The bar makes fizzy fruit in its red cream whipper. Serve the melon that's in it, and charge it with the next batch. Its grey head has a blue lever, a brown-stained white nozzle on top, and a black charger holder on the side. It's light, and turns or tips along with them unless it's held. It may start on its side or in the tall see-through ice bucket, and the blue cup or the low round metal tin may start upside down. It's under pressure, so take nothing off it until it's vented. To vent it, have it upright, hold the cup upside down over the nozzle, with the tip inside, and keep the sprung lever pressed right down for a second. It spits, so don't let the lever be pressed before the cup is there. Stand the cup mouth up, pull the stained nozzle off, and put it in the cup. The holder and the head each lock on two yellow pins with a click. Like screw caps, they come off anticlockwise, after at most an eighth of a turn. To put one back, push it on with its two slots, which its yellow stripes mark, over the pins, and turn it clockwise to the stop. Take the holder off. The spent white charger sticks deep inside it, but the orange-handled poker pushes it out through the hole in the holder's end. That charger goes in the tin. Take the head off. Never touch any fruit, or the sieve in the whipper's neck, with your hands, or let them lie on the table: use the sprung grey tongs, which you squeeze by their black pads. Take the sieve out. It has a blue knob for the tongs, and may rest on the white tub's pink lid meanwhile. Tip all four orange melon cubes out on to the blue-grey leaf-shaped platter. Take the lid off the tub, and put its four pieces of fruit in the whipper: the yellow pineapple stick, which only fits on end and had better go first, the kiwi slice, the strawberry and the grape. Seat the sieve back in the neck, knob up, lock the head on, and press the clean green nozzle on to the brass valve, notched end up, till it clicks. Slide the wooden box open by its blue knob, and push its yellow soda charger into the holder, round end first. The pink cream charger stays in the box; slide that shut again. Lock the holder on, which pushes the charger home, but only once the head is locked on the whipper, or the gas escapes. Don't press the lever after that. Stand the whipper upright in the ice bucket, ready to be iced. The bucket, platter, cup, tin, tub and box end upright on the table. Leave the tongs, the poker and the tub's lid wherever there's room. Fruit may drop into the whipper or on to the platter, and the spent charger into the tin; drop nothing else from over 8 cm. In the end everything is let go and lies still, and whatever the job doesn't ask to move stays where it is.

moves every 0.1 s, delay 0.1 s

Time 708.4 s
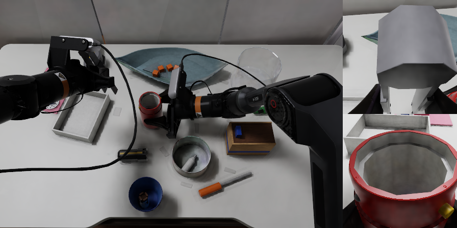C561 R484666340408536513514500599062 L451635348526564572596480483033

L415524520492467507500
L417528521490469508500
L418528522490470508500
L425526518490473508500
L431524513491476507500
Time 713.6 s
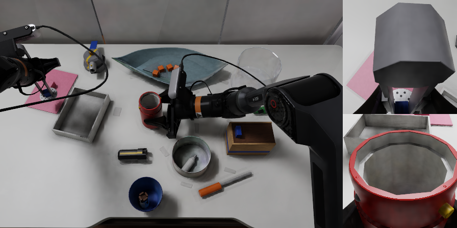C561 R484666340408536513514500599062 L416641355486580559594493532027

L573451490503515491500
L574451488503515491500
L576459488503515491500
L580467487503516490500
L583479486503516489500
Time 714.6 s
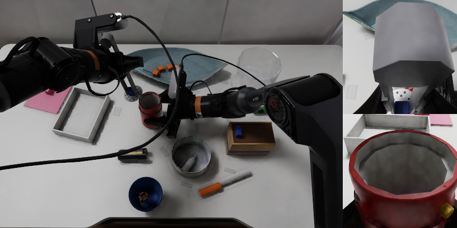C561 R484666340408536513514500599062 L477626344530576557595469492027

L522503501503504495500
L512506503503502497500
L508504502503501497500
L506502501
L505498501
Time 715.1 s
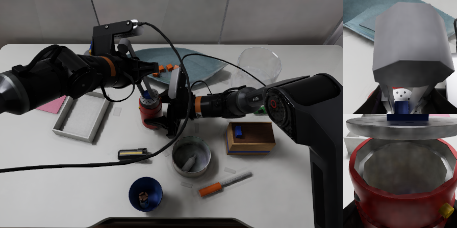C561 R484666340408536513514500599062 L481629344533575558594466489027

L505496501
L505496501
L505496501
L504497500
L502498500
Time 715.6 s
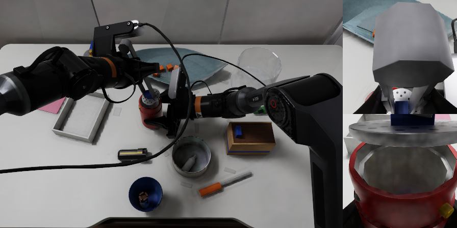C561 R484666340408536513514500599062 L482629344535573558593466488027

L501498500
hold
hold
L500501499
L499502498499500501500
L499502498
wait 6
L499503500
L499505500
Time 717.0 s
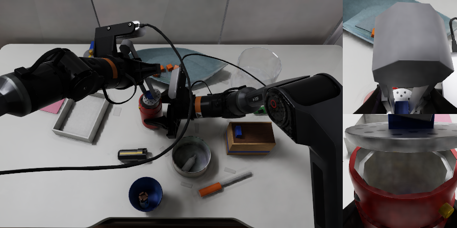C561 R484666340408536513514500599062 L482629344535574558593466488027

L499508500
L499510501
L499508502
L499505503
L497502504502501500500
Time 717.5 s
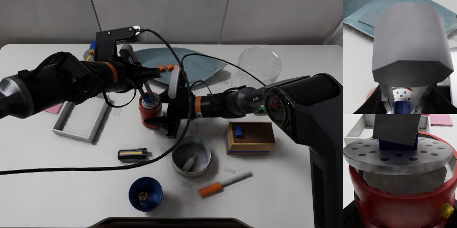C561 R484666340408536513514500599062 L482632343534575557594467488027

L494501504
L496501503502500503500
L499501502501500506500
L501502502501499510500
L506503501501499512500
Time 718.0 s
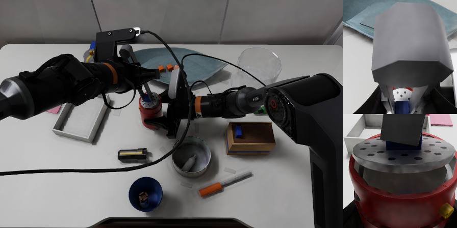C561 R484666340408536513514500599062 L482632344531575559595471486027

L507503500502499514500
L507503500502499514500
L506502501502499514500
L506503501501498513500
L505503501501498509500
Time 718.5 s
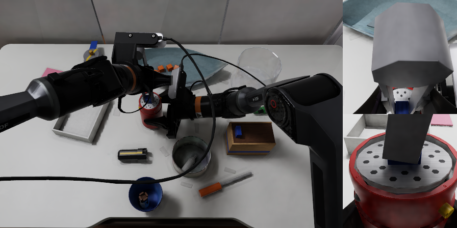C561 R484666340408536513514500599062 L485633343517578561598490486027

L503504501500498506500
L501503501500499503500
L500503501
L499503501
L499503502
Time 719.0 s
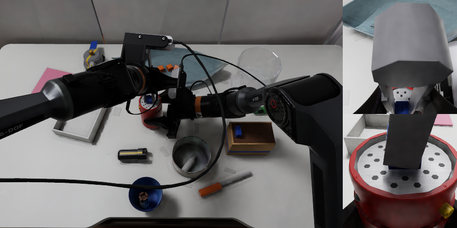C561 R484666340408536513514500599062 L486633343513578561599494486027

L499503501
L499503501
L500502501
L499502501
L499502501
L499502500
L499502500
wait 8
L500502500500500500514
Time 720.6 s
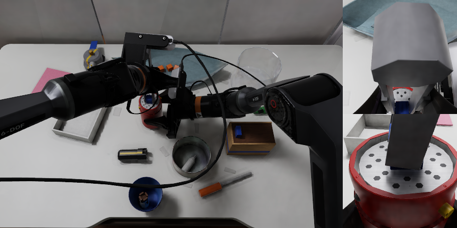C561 R484666340408536513514500599062 L486634343513578561599494486027

L500502500500500500506
hold
L499498500500500500494
L500497499
L500496499
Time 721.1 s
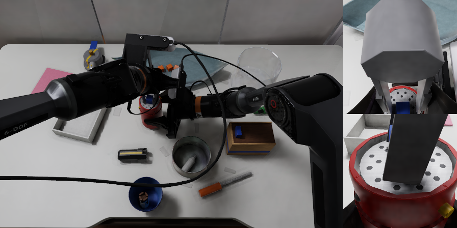C561 R484666340408536513514500599062 L486635344512578561599495487034

L500488499
L500479499
L499472499
L499464499500500498500
L488464489496499497500
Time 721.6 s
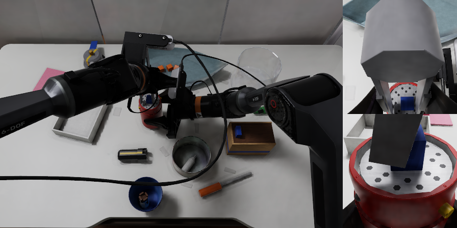C561 R484666340408536513514500599062 L485631342510580559599497487033

L475468478492498497500
L468484471490504506500
L468501467489512514500
L469521467490525527500
L470533466490534534500
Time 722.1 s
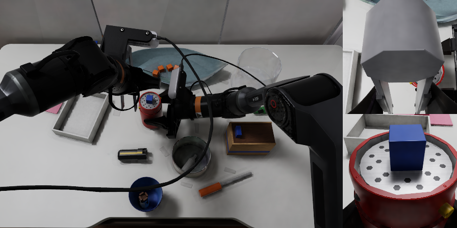C561 R484666340408536513514500599062 L474629332503588547597508479033

L469535467490540538500
L468533468490543539500
L466529470488544539500
L464527471487544538500
L463523471484544538500
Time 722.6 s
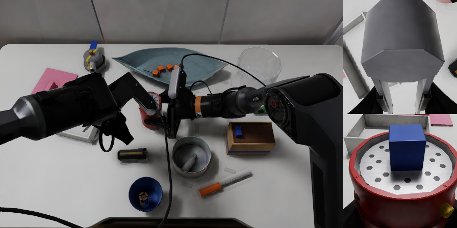C561 R484666340408536513514500599062 L459643319479591535556541428033

L461521472483544538500
L462517475481542536500
L463514477481541535500
L472524486481533530500
L480536493481525525500
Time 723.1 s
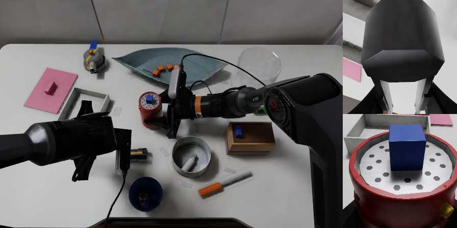C561 R484666340408536513514500599062 L444652308454583531488528405033

L486551498481518521500
L489560499481514517500
L493554500487510511500
L496543501492506506500
L500527503497504502500
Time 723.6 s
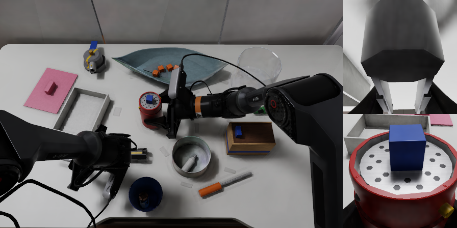C561 R484666340408536513514500599062 L439673307439577521468500405033

L502517503
L503508504
L503503503
L503501503
L503500503
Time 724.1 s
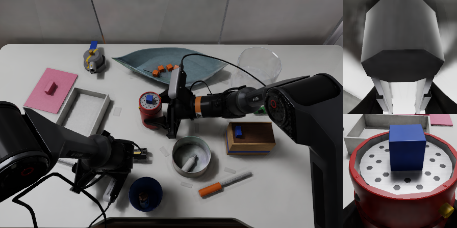C561 R484666340408536513514500599062 L438677307439576521466499406033

L503500503
L503500503
L503500503
L502500502
L502500502
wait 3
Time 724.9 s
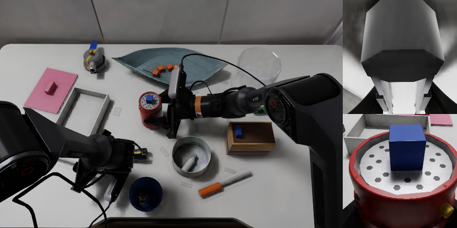C561 R484666340408536513514500599062 L439677307440577522466500406033

hold
hold
L500500500500500500524
L500500500500500500524
L500500500500500500513
hold
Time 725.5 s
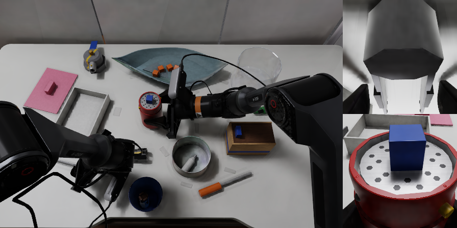C561 R484666340408536513514500599062 L439677307440577522466500406057

hold
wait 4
L506493498
L512485495
L516478496500498498522
L519474495500497497522
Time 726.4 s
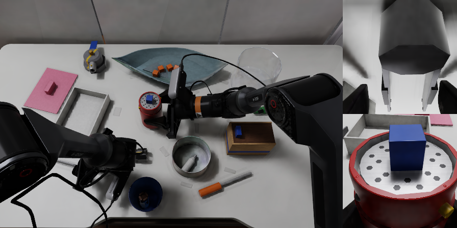C561 R484666340408536513514500599062 L442675308441577522466501406068

L518475513505490486512
L517476530509483476500
L513473549515477467500
L511470561518474462500
L509475566518470461500
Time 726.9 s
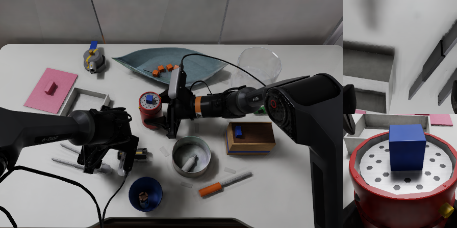C561 R484666340408536513514500599062 L447665321462589523492522403079

L507481567516466461500
L501486570515464461500
L496487573515463462500
L494491576515462462500
L493493577514462463500
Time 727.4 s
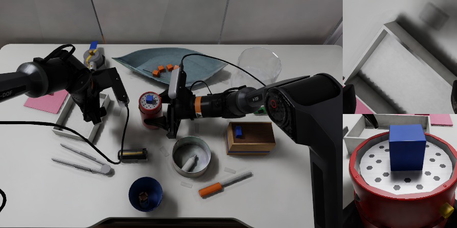C561 R484666340408536513514500599062 L445660350495594533553530421079

L491495578514462463500
L488496579515462463500
L483496572514465468500
L478495565514469473500
L485494542510480483500
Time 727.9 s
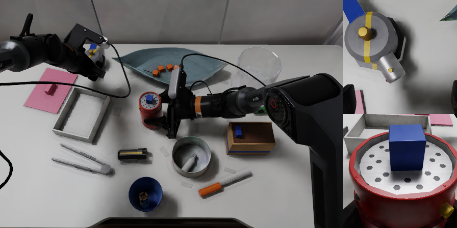C561 R484666340408536513514500599062 L438662379514585551593506464079

L494493522506490491500
L501493509504497497500
L503493505503500499500
L503494505
L503494505
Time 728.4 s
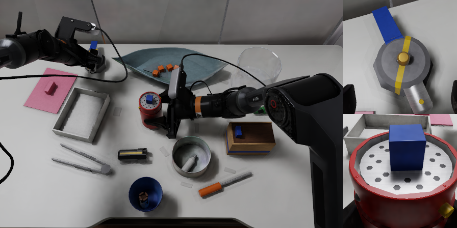C561 R484666340408536513514500599062 L436662383516582556596501472079

L502495504
L502496503
L502498501
L501498500
hold
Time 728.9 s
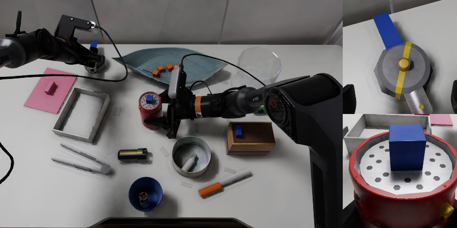C561 R484666340408536513514500599062 L436661384516580557596501473079

hold
hold
L503507505
L504514510
L505523516
L505529517
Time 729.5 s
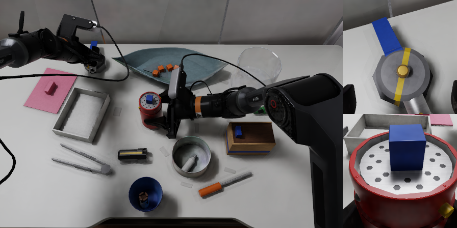C561 R484666340408536513514500599062 L437663387516580558596501472079

L504526514
L503520511
L502511506
L501505503
L500503501
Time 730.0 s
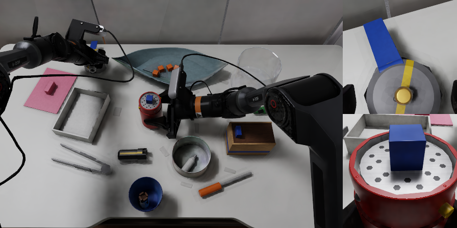C561 R484666340408536513514500599062 L438670391516580557596501472079

L500502500
L499503500500499500466
L500503500500499500466
L500502500500499500479
L500502499499500500491
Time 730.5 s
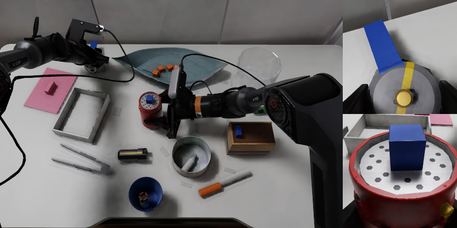C561 R484666340408536513514500599062 L438670392516580558596501473056

L500502499499500500490
L500502499499500500490
L500502499
L500502499
L500502499
